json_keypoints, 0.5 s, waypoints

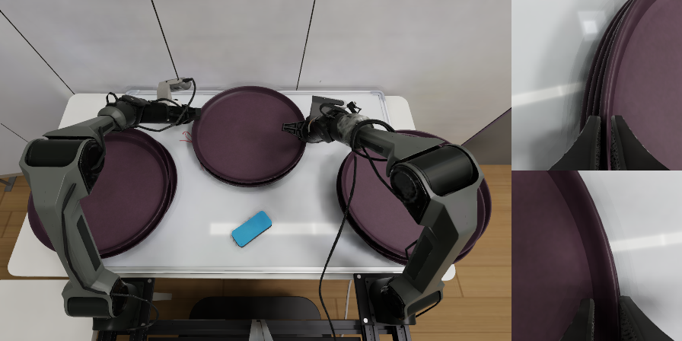R 443 -159 61, 45 7 -89, -11 -98 -14, 13. L 515 177 60, 44 -54 -72, -25 -84 48, 4. Camera -1 -2 761, 42 -1 -91, -2 -100 0
{"right": {"points": [388.4, -167.0, 167.2, 444.7, -142.4, 62.8, 440.9, -174.9, 58.3]}, "left": {"points": [461.8, 241.6, 145.8, 512.0, 166.8, 65.6, 518.1, 187.2, 54.1]}}

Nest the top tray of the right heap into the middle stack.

{"right": {"points": [388.9, -167.1, 167.4, 446.8, -133.3, 64.6, 440.1, -184.3, 57.2]}, "left": {"points": [461.1, 241.2, 146.9, 507.8, 158.1, 70.9, 518.9, 194.1, 50.4]}}
